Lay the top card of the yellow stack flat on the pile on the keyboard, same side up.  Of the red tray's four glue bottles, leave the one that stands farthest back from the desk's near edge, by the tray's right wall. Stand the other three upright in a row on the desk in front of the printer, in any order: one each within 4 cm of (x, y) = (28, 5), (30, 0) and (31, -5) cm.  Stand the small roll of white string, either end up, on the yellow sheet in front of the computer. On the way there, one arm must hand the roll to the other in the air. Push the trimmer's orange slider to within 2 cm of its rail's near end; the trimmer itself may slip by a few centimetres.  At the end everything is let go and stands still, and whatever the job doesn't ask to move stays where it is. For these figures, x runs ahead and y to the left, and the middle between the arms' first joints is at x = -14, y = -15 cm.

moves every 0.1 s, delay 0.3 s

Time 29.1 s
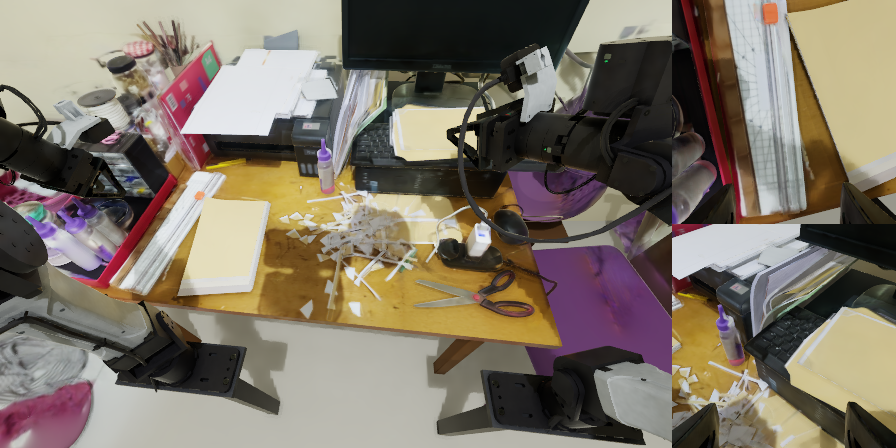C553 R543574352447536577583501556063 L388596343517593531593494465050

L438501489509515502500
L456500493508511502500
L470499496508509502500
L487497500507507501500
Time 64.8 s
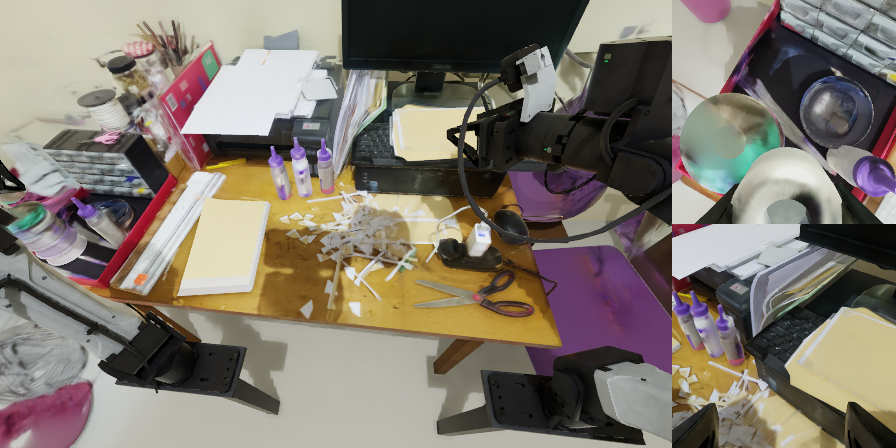C553 R543574352447536577583501556063 L351591346483585550595500532042

L593483515510521487490
L595489511505518478490
L596493508501515471490
L596496505497512464490
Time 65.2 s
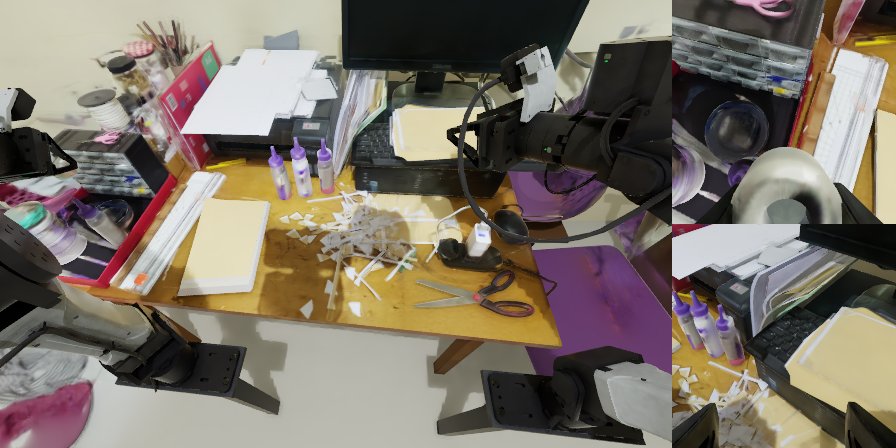C553 R543574352447536577583501556063 L376585351495578562599497511042

L597498502493510459490
L598498500490509455490
L599497498487509452490
R493501499501496501500 L599495497486508451490
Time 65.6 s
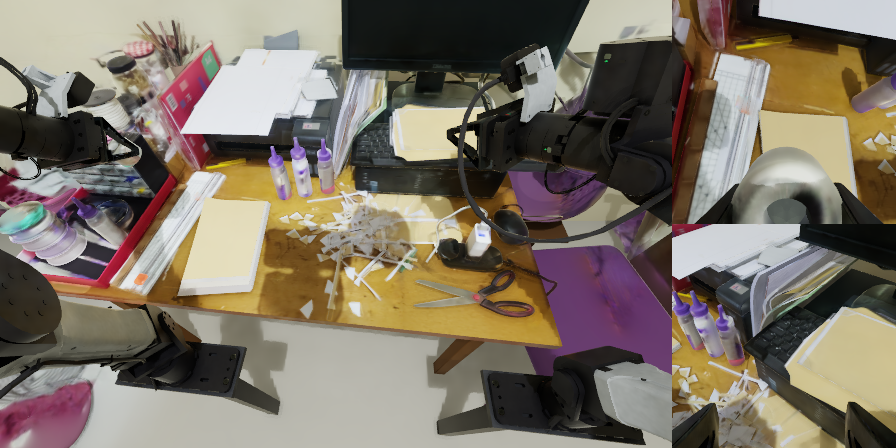C553 R543574352447536577583501556063 L410582354531574560594468491042

R486502499502493502500 L599493495484508451490
R469507498504484506500 L591493490481508453490
R455515495504476508500 L582494486478508456490
R443522491502469510500 L569497485476508462490
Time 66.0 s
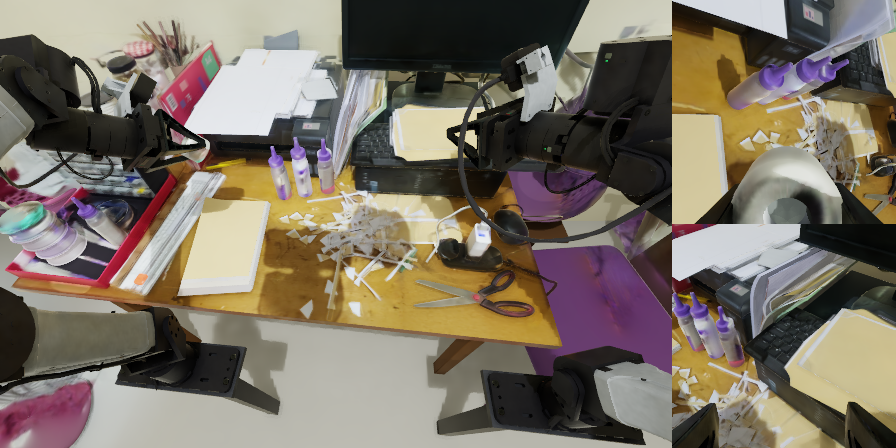C553 R542573352446534577582501557063 L437583356561560552576437483042

R439522487501465511500 L561500484474508467490
R438521485501464511500 L552503485474508471490
R437521482501463511500 L548506486475507474490
R441521481500464510500 L545510489474507477490
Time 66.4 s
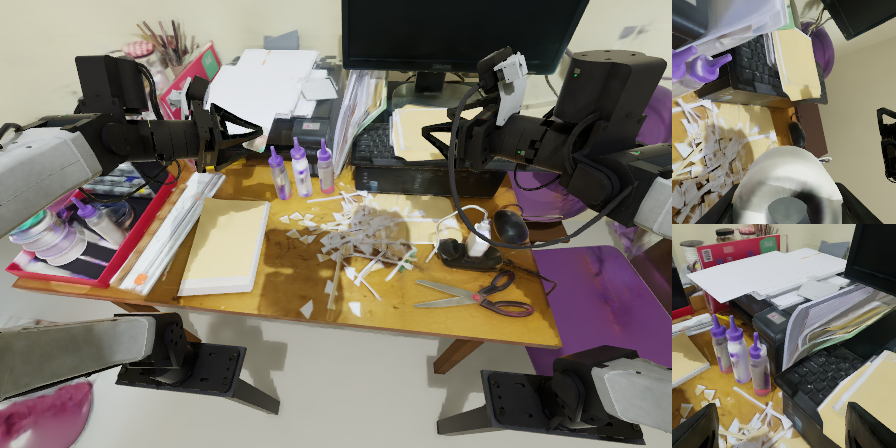C553 R528574354426518565566499575063 L465579357587529541540411479042

R446522481499466509500 L544515492473508480490
R459516483497473506500 L537517496474506484490
R470508486497479505500 L530517499477504488490
R482496490499487504500 L518515501481501493490
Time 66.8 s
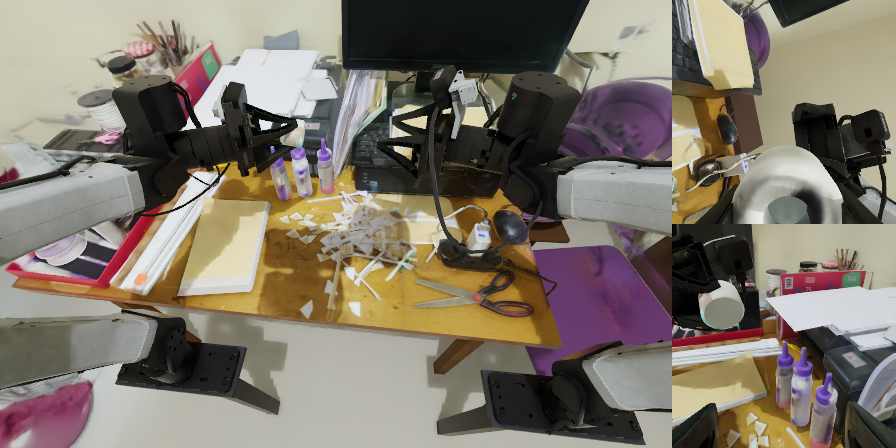C553 R512578353409505540540498592063 L479576354595509531515403481042

R489493493500492502500 L509513502486500497490
R493494494499495501500 L504511502490499499490
R494494496500496501500 L503509502494500500490
R494494497500497501500 L503510501495500501490
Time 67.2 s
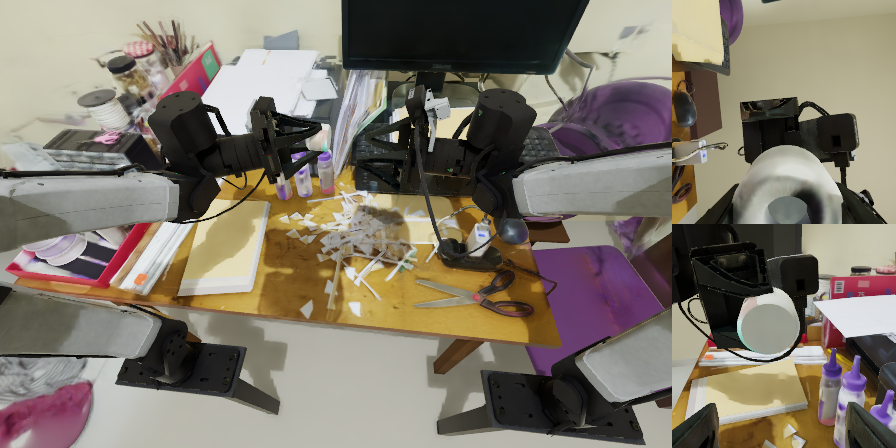C553 R504583350403502523523502597063 L488578353597500525501400497042

R494494498500497501500 L504510501496500501490
R495496499 L503508500497500501490
R497499499 L502506500
L500503500
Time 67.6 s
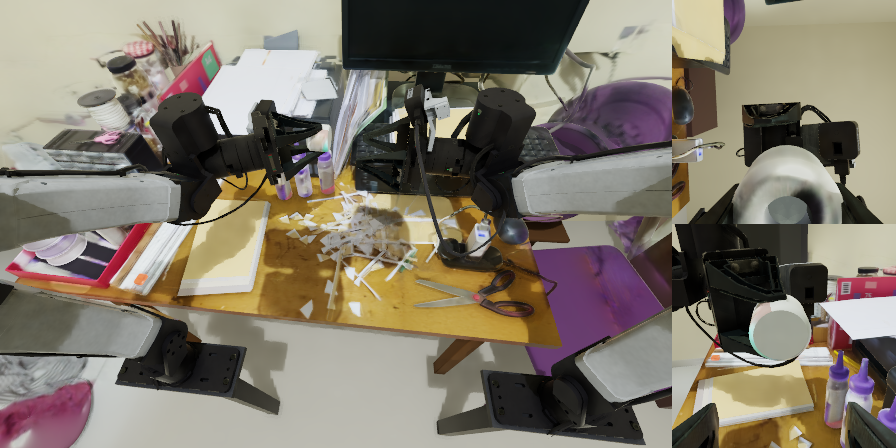C553 R503581349402501520520502598063 L488579353597500526501400500042

hold
hold
hold
hold
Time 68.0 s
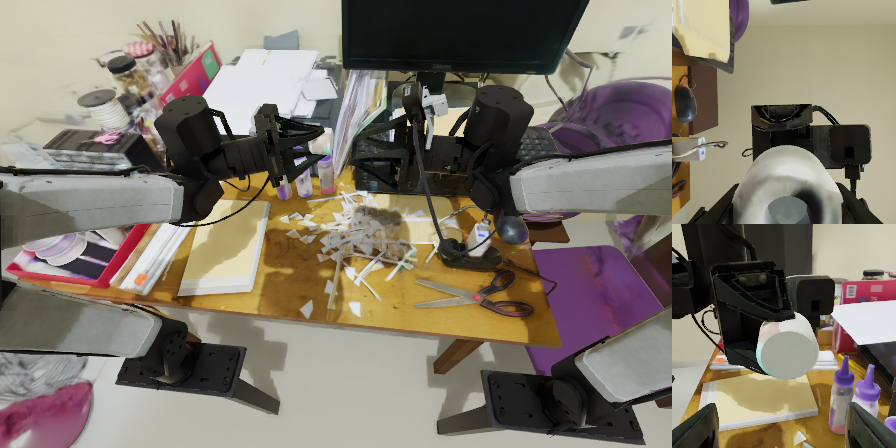C553 R502581349402501519519502598063 L488580353597501526501400501042

hold
R492499503
R483499505
R472498508
R466498512
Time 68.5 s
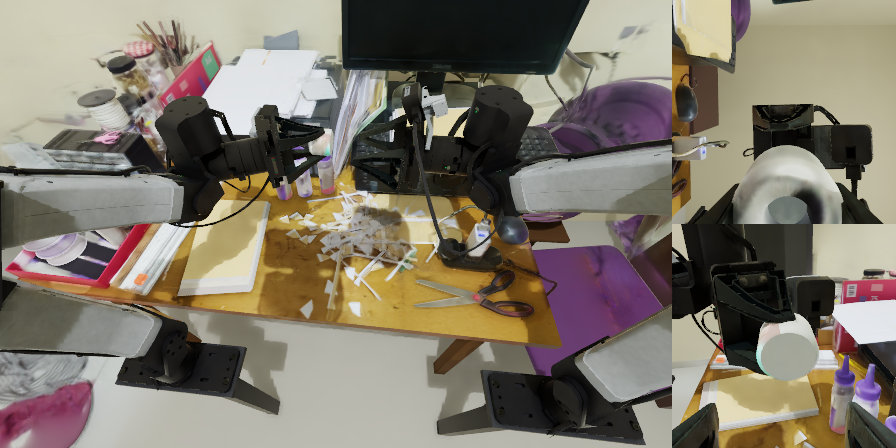C553 R501581349402501519519502598063 L488580353597502526501400502042

R470498514500504500500
R476499514500505500500
R487500511500505500500
R492500506500503500500 L502499497
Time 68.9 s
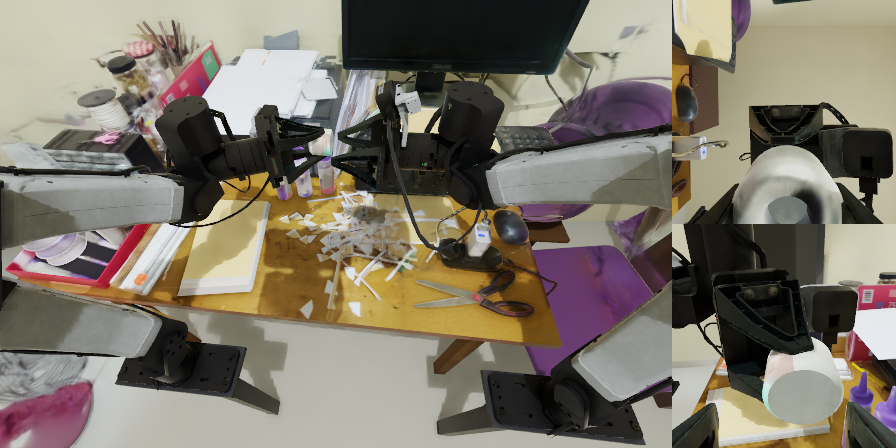C553 R492580349401501515515502599063 L488580353596502526501400502042

R500500506500504499500 L501499498
R501500506500504499500
R501500505500503500500
R501498505501503500500
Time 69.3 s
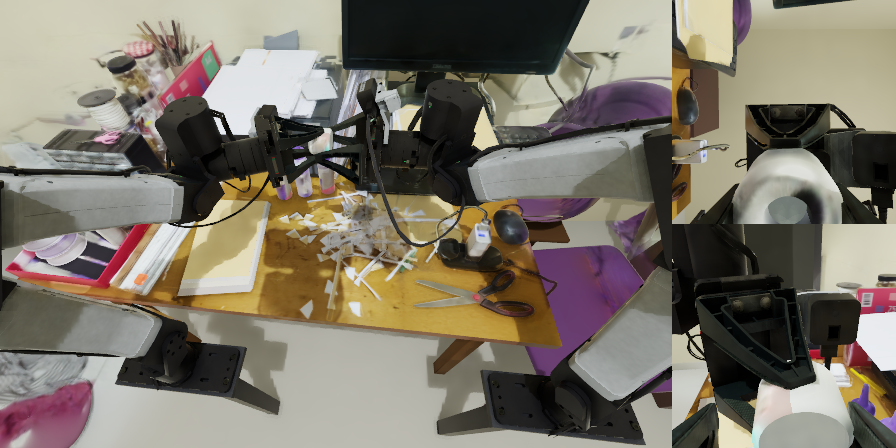C553 R487580351401501516516502599063 L488581354596502527501400502042

R501498503
R501498503
hold
hold
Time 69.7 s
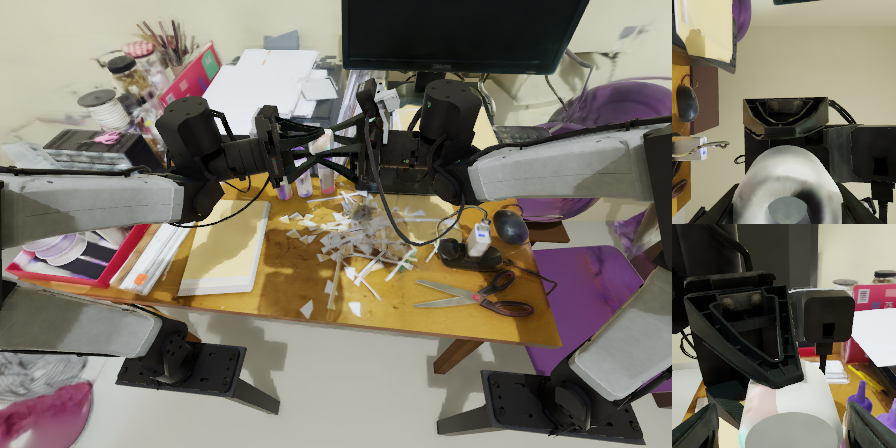C553 R487580352402501517518503598063 L488581353596502526501400502042

hold
hold
R500499499501500500460
R500499499501500500460
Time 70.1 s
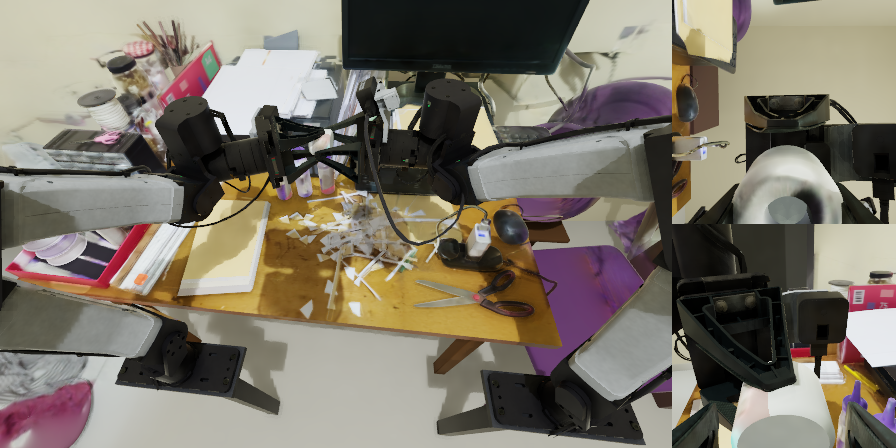C553 R487580353402501519519502598063 L488581353596502526501400502042

R500499499500500500460
R500499498500499500460
R500499498501499500460
R500499498501499500460
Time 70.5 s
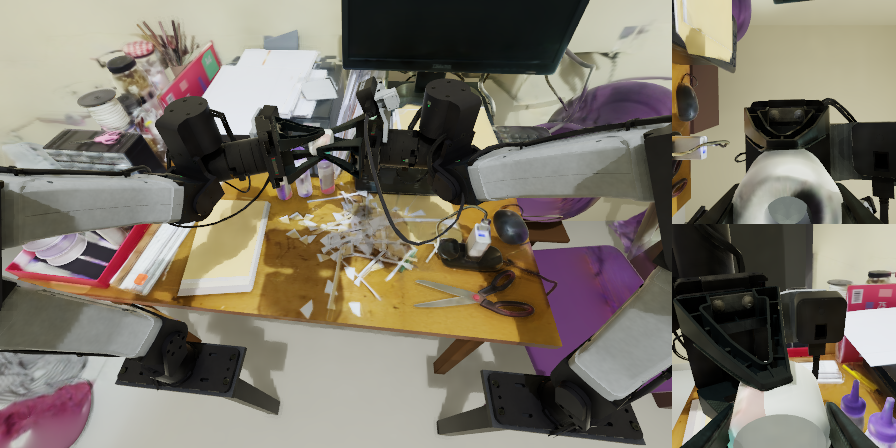C553 R487580353402502519519502598043 L488581353597502526501400502042

L500499501500500500525
L500499501500500500525
L500499501500500500521
hold
hold
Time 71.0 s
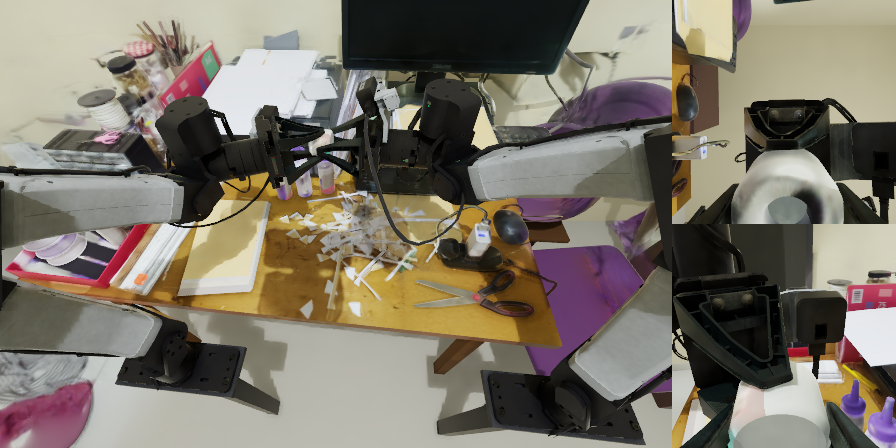C553 R487580353402502519519502598043 L488581353597502526501400502054

hold
R513497499500501501490 L494498499
R525495498 L487498497
R538496494499502496490 L472498492
R548500493497503491490 L459497486
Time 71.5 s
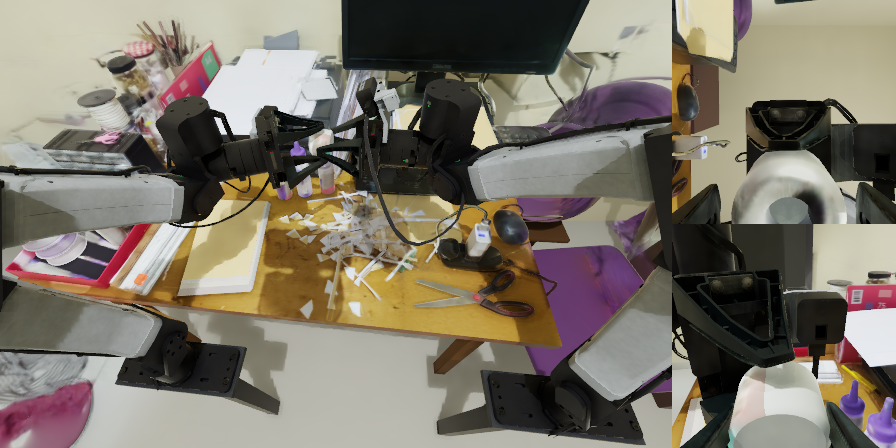C553 R487580353402502519519501598043 L488581353597502526501400503065

R539506494497503486490 L454500479
R527509496498502484490 L456504475500504500500
R519513501498502481490 L468506477500505500500
R519507507501503479490 L478507479500506500500
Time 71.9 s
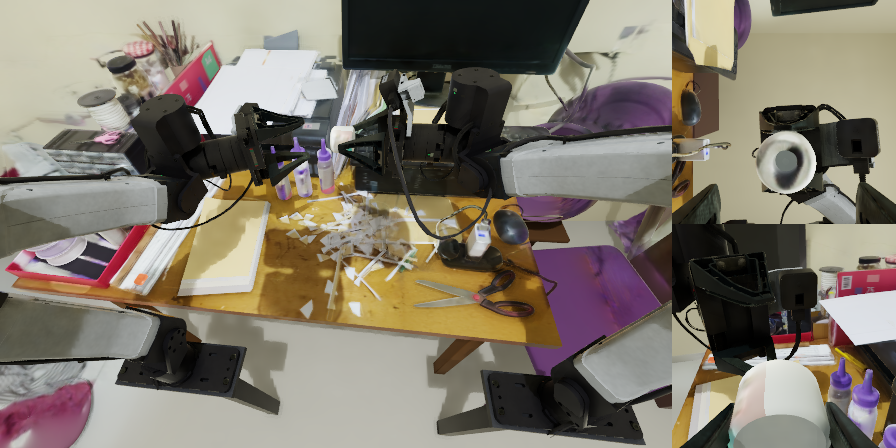C553 R499580352403512523524507597043 L476579354595501530501400502065

R523505512502505476490 L490507483499505500500
R525507515502506473490 L496507486499504500500
R528514517501506469490 L499505489499503500500
R530524519498507465490 L499506491
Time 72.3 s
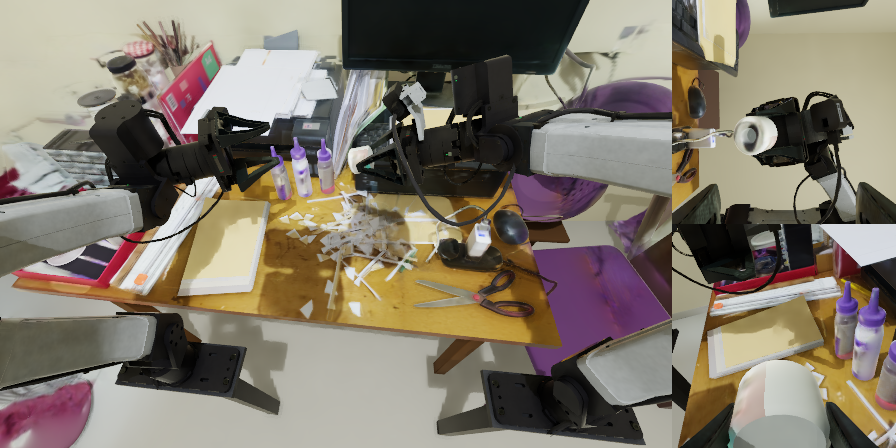C553 R504588349409537518526517595043 L468579351596501528500400501065

R532535520494508462490 L499506492
R533538519493508461490 L499506493
R534538517492508461490 L499505495
R533537514491507461490 L499503497
